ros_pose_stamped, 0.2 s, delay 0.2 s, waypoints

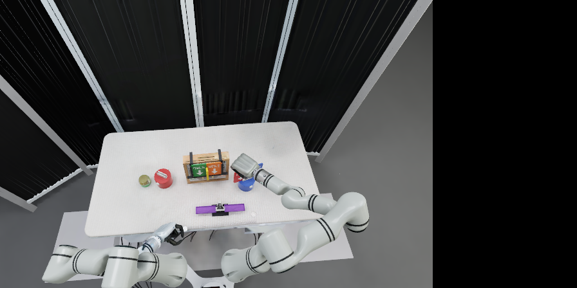R 385 -166 210, -6 29 -96, 68 71 17, 0, tips -12 101 98, -30 107 128, -29 87 77, -41 86 60, -60 81 54. L 153 112 38, -29 -85 -45, 95 -20 -23, 12, tips 14 97 106, 40 109 135, 36 84 80, 49 85 63, 64 81 53. Camera -121 -46 1233, 55 -2 -83, -6 -100 -1
right_pose: {position: {x: 0.3845, y: -0.1655, z: 0.2103}, orientation: {x: -0.357, y: -0.922, z: -0.125, w: 0.079}}
right_gripper: {position: 0.0000}
right_thumb: {thumb_x: -0.0121, thumb_y: 0.1013, thumb_z: 0.0984}
right_index: {index_x: -0.0305, index_y: 0.1066, index_z: 0.1283}
right_middle: {middle_x: -0.0286, middle_y: 0.0868, middle_z: 0.0774}
right_ring: {ring_x: -0.0409, ring_y: 0.0859, ring_z: 0.0600}
right_little: {little_x: -0.0598, little_y: 0.0807, little_z: 0.0544}
left_pose: {position: {x: 0.1528, y: 0.1122, z: 0.0382}, orientation: {x: 0.622, y: 0.581, z: -0.463, w: 0.247}}
left_gripper: {position: 0.0122}
left_thumb: {thumb_x: 0.0145, thumb_y: 0.0967, thumb_z: 0.1055}
left_index: {index_x: 0.0404, index_y: 0.1090, index_z: 0.1348}
left_middle: {middle_x: 0.0355, middle_y: 0.0842, middle_z: 0.0804}
left_ring: {ring_x: 0.0485, ring_y: 0.0853, ring_z: 0.0633}
left_little: {little_x: 0.0643, little_y: 0.0812, little_z: 0.0534}

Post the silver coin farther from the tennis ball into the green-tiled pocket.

right_pose: {position: {x: 0.3614, y: -0.2142, z: 0.1903}, orientation: {x: -0.314, y: -0.941, z: -0.109, w: 0.063}}
right_index: {index_x: -0.0305, index_y: 0.1064, index_z: 0.1282}
right_little: {little_x: -0.0599, little_y: 0.0807, little_z: 0.0545}
left_pose: {position: {x: 0.1508, y: 0.1123, z: 0.0382}, orientation: {x: 0.558, y: 0.608, z: -0.495, w: 0.272}}
left_gripper: {position: 0.0180}
left_thumb: {thumb_x: 0.0143, thumb_y: 0.0969, thumb_z: 0.1052}
left_index: {index_x: 0.0403, index_y: 0.1085, index_z: 0.1346}
left_little: {little_x: 0.0642, little_y: 0.0812, little_z: 0.0533}
